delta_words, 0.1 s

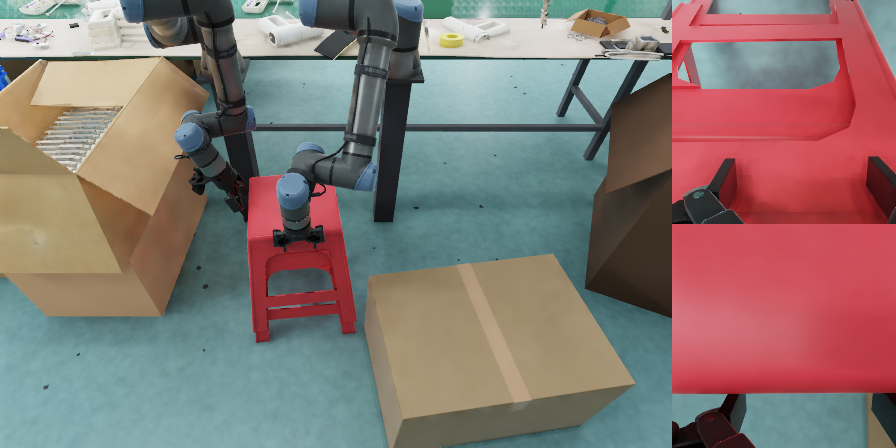R -112 955 787, -2 98 22, 99 -1 12, 83. L -296 950 965, 38 93 4, -12 1 99, 86. Camera 1449, 0 73 68, 100 1 0

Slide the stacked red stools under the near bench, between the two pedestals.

R right 6 up 2 away 31 cw 3 open 1 L right 14 down 2 away 40 cw 2 open 1
